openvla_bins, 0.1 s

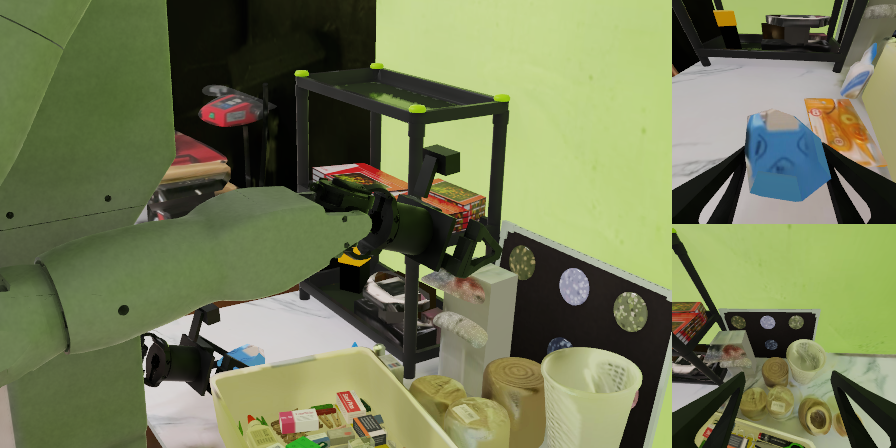R 165 22 1069, 78 15 61, 55 30 -78, 89. L -164 238 1437, 76 14 63, 59 26 -76, 72. Camera 743, 0 -94 -34

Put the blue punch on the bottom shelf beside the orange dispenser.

128 128 128 128 128 128 253 128 127 128 128 128 128 171
